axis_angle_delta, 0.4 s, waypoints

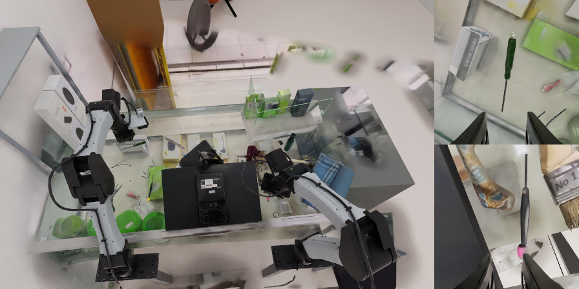R 231 -220 67, 22 9 -97, -30 -94 -16, 24. L 482 336 117, 25 -1 -97, -87 -45 -22, 30. Camera -103 -3 937, 53 -3 -85, -6 -100 0

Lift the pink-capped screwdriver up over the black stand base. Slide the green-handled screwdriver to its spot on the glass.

right position: -0.2 -0.2 -0.2; rotation: -0.62 0.66 -0.42 0.9; gripper: 2.4
left position: 1.7 -0.2 -4.5; rotation: 0.26 0.55 -0.79 8.9; gripper: 2.7
